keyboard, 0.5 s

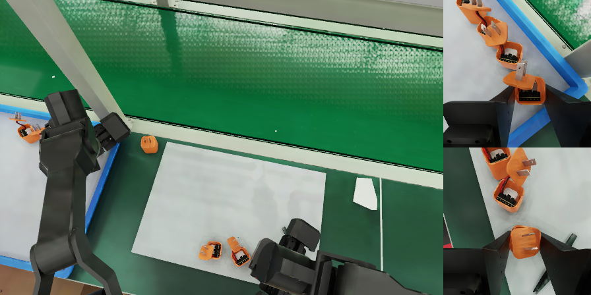R 97 651 19, -33 92 20, 50 0 87, 31. L -309 641 272, -34 87 37, 74 0 67, 30. Camera 681, 0 92 39, 100 0 0

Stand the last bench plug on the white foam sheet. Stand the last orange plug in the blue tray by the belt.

R> f4 x31 L> f9 w1 x11
